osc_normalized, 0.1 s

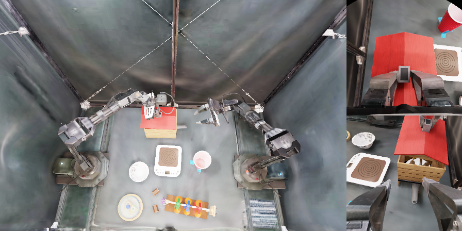R 244 -135 229, -18 89 -41, 98 20 1, 45. L 271 75 209, -7 -50 -86, -99 -2 10, 20. Camera -226 7 1233, 43 -1 -90, 2 -100 2

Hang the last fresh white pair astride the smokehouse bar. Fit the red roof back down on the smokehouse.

[0.000, 0.000, 0.000, 0.000, 0.000, 0.000, -0.32, 0.004, 0.001, 0.000, 0.000, 0.000, 0.000, 0.81]
